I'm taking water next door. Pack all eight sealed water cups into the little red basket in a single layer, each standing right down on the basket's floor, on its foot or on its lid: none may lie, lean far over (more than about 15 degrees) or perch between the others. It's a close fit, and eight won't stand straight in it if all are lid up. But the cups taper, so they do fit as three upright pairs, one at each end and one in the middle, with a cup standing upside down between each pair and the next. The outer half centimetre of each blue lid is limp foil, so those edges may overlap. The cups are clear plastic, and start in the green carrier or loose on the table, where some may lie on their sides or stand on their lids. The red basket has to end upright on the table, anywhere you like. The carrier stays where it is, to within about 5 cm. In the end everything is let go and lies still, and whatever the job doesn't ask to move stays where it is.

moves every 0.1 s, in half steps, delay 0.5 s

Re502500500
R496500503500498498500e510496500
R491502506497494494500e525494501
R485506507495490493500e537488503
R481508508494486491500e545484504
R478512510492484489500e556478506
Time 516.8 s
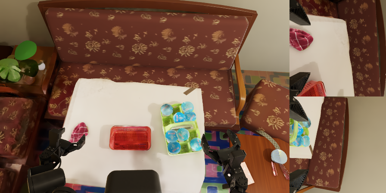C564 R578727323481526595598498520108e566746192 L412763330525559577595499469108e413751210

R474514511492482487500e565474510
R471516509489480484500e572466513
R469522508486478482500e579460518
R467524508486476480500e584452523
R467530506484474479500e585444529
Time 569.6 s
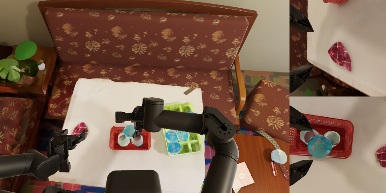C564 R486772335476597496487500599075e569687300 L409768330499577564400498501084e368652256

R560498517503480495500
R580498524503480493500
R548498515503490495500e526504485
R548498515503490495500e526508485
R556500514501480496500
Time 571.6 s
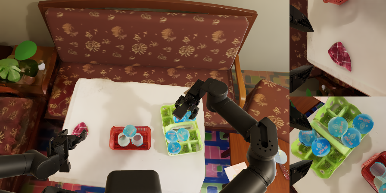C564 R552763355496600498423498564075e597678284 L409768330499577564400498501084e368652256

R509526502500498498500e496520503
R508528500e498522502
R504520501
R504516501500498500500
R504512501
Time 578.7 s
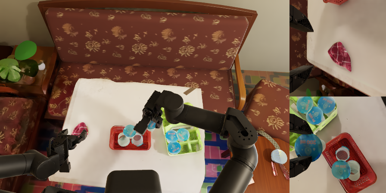C564 R506760338501600500415501553054e582679295 L409768330499577564400498501084e368652256

R487506494
R487506496
R487506496e494514503
R491504498e498512500
R493500497
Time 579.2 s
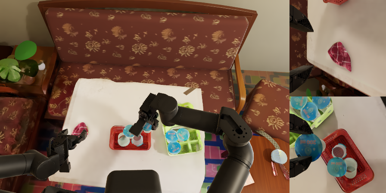C564 R502762337501600500416501554054e579680297 L409768330499577564400498501084e368652256

R496496501
R498496500
R498496500
hold
hold
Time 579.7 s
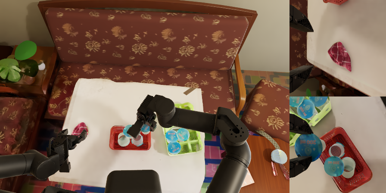C564 R500764336501600500416501554054e578682297 L409768330499577564400498501084e368652256

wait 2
R498510498500500502490
R497522494499500504490
R499546494
R501564494498500502490
R501570494
R501568494
R502552498
R501540496
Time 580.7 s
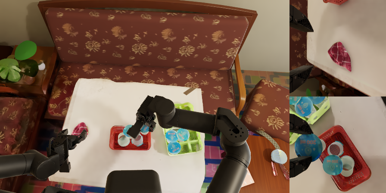C564 R499766336499600500416499554054e578684297 L409768330499577564400498501084e368652256

R502532498
R502532498e498524498
R502524498e500522498
R501518496
R501510496500500500514
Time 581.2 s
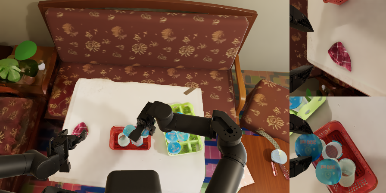C564 R499780335498600500416499554054e577690298 L409768330499577564400498501084e368652256

R502508498500500500513
R502506498498500500509
R504506497
R502504498
R502504498
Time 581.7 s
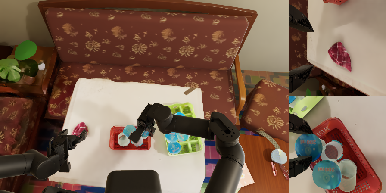C564 R499785335498600500416498554055e576694297 L409768330499577564400498501084e368652256

hold
R502490500
R502478500
R520448508502492500511
R536424518502484500511
R559414534504478499508
R573416539504474499500
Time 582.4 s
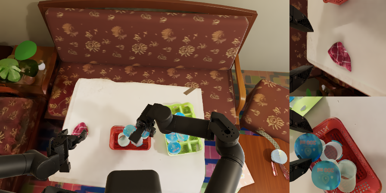C564 R499786335498600499416499554065e577694297 L409768330499577564400498501084e368652256

R581420542504472499500
R581420542504472499500e529476482
R573436539502476500500e520486488
R562452535502478500500
R561460531502478500500
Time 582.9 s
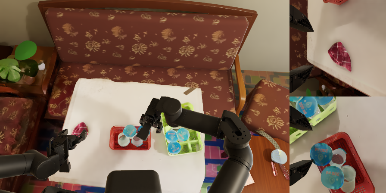C564 R508772337499600499409499541075e582687295 L409768330499577564400498501084e368652256

R563482533502478500500
R565508533502478500500
R562522529502478500500
R555534524500480498500
R549538521500482498500
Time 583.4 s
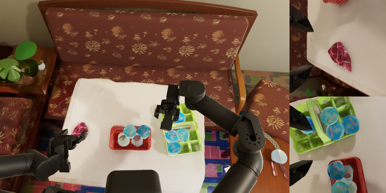C564 R526757344500600499401500517075e588682292 L409768330499577564400498501084e368652256

R538538517500486500500
R527526513500490500500
R514524508
R505526505500496500500
R505526503
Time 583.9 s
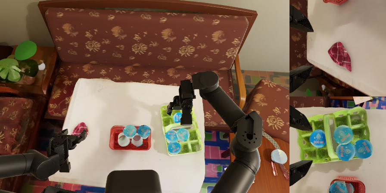C564 R542761351500600500400500496075e586683293 L409768330499577564400498501084e368652256

R503520504
R502516502500498502500
R500514502
R500512502
R498512500
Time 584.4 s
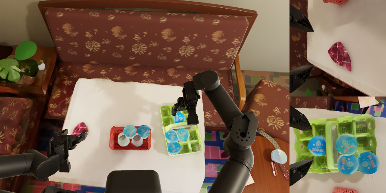C564 R548768354501600500401501489075e582687295 L409768330499577564400498501084e368652256

R498512500
R496510501
R496504501
hold
hold
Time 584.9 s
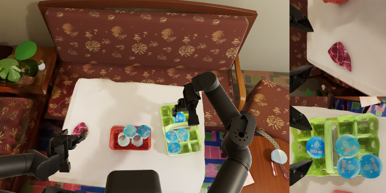C564 R548772354500600500401500488075e581689295 L409768330499577564400498501084e368652256

hold
R499504496
R500508490
R502526487
R502542487
R500548490
R501544494
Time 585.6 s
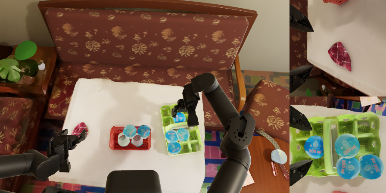C564 R548774354500600500401500488075e581690295 L409768330499577564400498501084e368652256

R500528498
R498516498
R500506500500498500491
R500502500500498500491
R500500500500500500482
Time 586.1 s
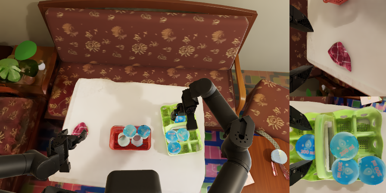C564 R548782352500600501401500488075e583694294 L409768330499577564400498501084e368652256

R500500500500500500482
R500500500500500500482
R500500500500500500482
R500500500500500500482
R500500500500500500482
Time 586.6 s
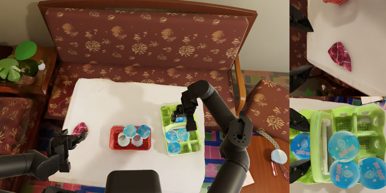C564 R548785352500600500401500487067e582695294 L409768330499577564400498501084e368652256

R500500500500500500482
R500500500500500500491
R500500500500500500491
R500488500500500500491
R500476500
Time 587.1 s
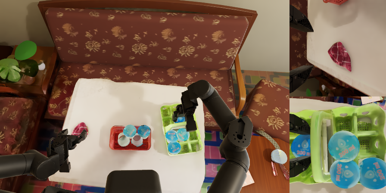C564 R548785352500600501401500487053e582695294 L409768330499577564400498501084e368652256

R500448502
R503424504e512452500
R503408507e512444500
R510404508
R501406504
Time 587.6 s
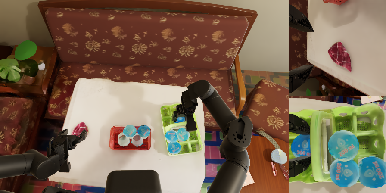C564 R548784351500600500401500488053e582694294 L409768330499577564400498501084e368652256

R496406501
R469414487502502498490
R447422475
R435450466502502498490
R439474469
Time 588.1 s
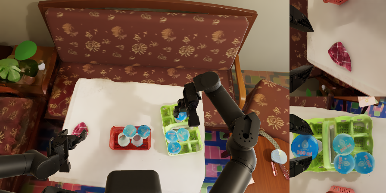C564 R547765351500600499401500488053e585685294 L409768330499577564400498501084e368652256

R441488466
R466490480e504504497
R464494480502502500490e502506500
R444498474
R432498464500500502490
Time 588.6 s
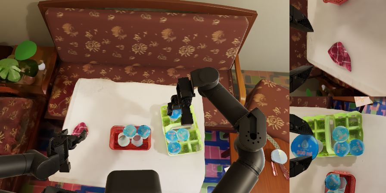C564 R535749346501600500400501490053e587674292 L409768330499577564400498501084e368652256

R459496479
R459494479500500500490
R447494475
R433494466500502500490
R459494479
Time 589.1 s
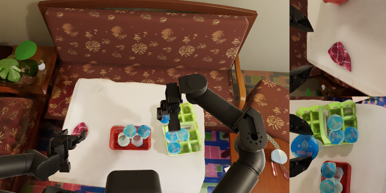C564 R523748339501600500400501493053e586674292 L409768330499577564400498501084e368652256

R459500479
R449508477
R435512466502500500490
R459508479
R463516478
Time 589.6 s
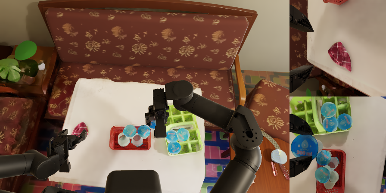C564 R510748332500600500400500495053e583673294 L409768330499577564400498501084e368652256

R453528478500502500490
R441536466
R465522478
R470520481500502500490e483522509
R468524484e479524510
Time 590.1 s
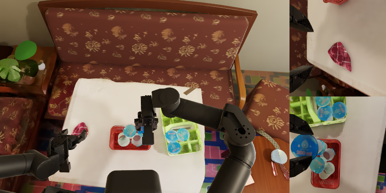C564 R499750327501600501400501496053e577674297 L409768330499577564400498501084e368652256

R463526476
R470520483
R477516488
R484512491
R486508492
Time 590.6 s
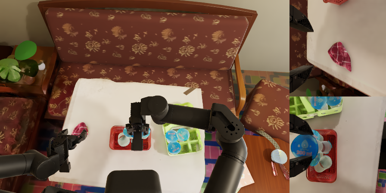C564 R489757322501600501400501499053e571677300 L409768330499577564400498501084e368652256

R489508494500502500490
R491508494
R491508494
R491506496
R489506496
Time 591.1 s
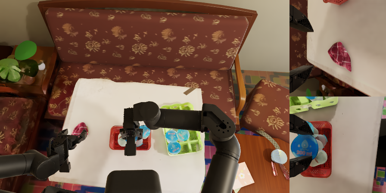C564 R482761318500600500400500498053e567680302 L409768330499577564400498501084e368652256

R493504497
Re498512500
Re500510500
hold
hold
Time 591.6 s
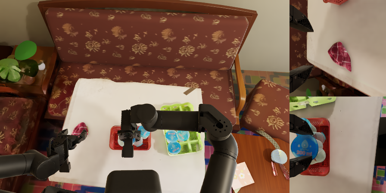C564 R480763317500600500400500499053e565681302 L409768330499577564400498501084e368652256

hold
R500510500
R502520498
R503546493
R503564493
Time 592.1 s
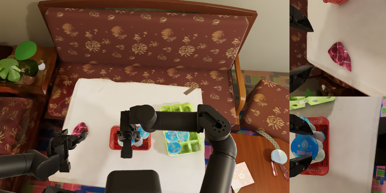C564 R479764316500600500400500499053e564683302 L409768330499577564400498501084e368652256

R503568493
R501564496
R502552498e497540496
R501540496e499538496
R499532496
R500528500
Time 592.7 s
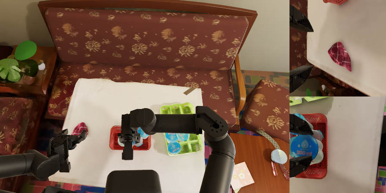C564 R479773316500600501400500499053e564687302 L409768330499577564400498501084e368652256

R502522500
R502516500
R502510500502500500514
R502506500502500500514
R504506499500500500510
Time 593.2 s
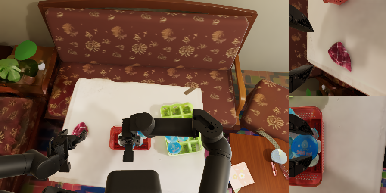C564 R479783316500600500400500499053e563694302 L409768330499577564400498501084e368652256

R504504499
R502504500
R502504500
hold
R502490498
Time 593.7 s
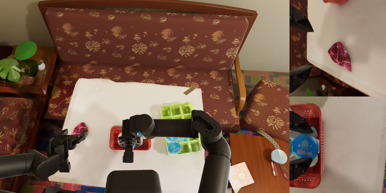C564 R479785316500600501400500499063e562695302 L409768330499577564400498501084e368652256

R502478500
R518456501498504500511
R535438502496510501511e547486489
R554448504494516503508e565492480
R561468501493518505500
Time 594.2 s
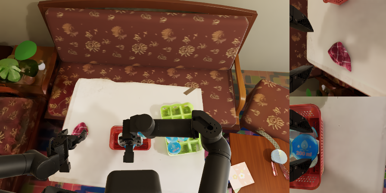C564 R479786316500600501400500499065e563695301 L409768330499577564400498501084e368652256

R565482498492518501500
R567488498492518501500
R569494497493518503500
R571496499493518503500
R568498495492518501500
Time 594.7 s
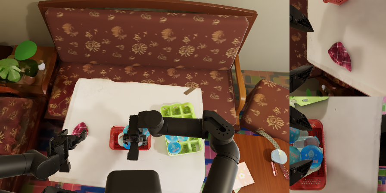C564 R488776315499600497400499507075e572692299 L409768330499577564400498501084e368652256

R571498497490518502500e557512455
R568498495491518504500e554514453
R571500497491520504500
R571498497493520503500
R569498497492518501500
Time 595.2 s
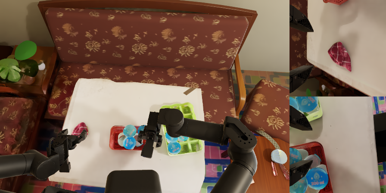C564 R505774314496599490403499522075e588692291 L409768330499577564400498501084e368652256

R538498497496510501500
R533500500496510501500
R536500497494510503500
R541500500496510501500
R533498500496510501500
